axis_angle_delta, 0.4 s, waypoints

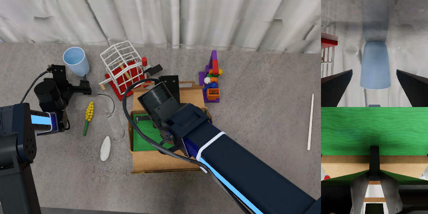R 392 -13 231, 51 3 -86, -6 100 0, 16. L 593 336 73, 91 -6 -42, 6 100 0, 83. Camera 138 -3 873, 39 2 -92, 2 -100 -2

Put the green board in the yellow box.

right position: 0.0 0.1 -8.7; rotation: 0.30 0.87 0.39 0.2; gripper: 0.0
left rotation: -0.04 -0.19 -0.98 0.1; gripper: 8.4
